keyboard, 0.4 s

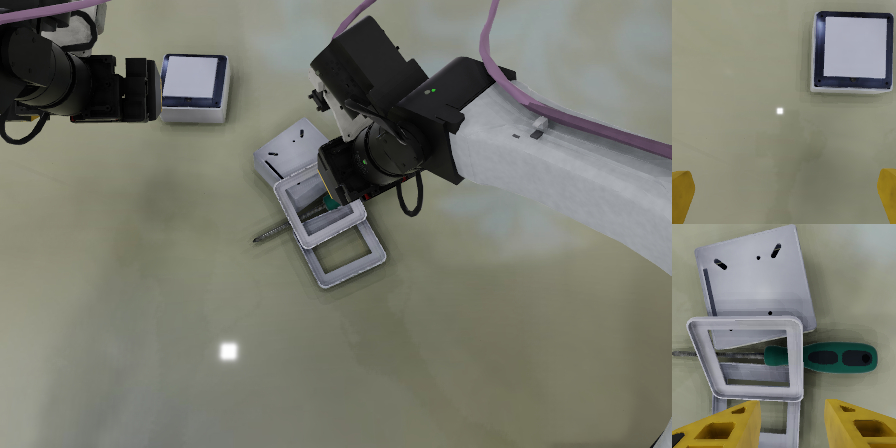R 22 626 363, -24 91 35, 86 4 50, 32. L -257 581 425, -2 88 47, 100 1 3, 94. Camera 730, 0 90 43, 100 0 0

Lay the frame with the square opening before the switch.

R> x1 L> s1
